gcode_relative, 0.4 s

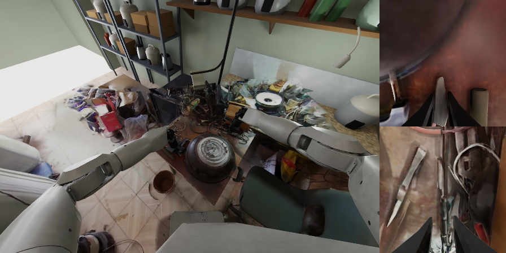R 697 -270 56, 6 9 -99, 87 -50 0, 26. L 522 151 16, -24 -24 -94, -75 66 2, 18. Base. Head 0 54. Camera 159 62 837, 59 0 -80, 0 -100 -1

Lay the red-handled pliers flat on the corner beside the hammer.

T1 G91 G1 X-1.8 Y0.3 Z-1.5 A0.0 B0.2 C0.0 S27.1
T2 G91 G1 X0.4 Y0.9 Z-1.7 A0.2 B-0.3 C-0.1 S0.0
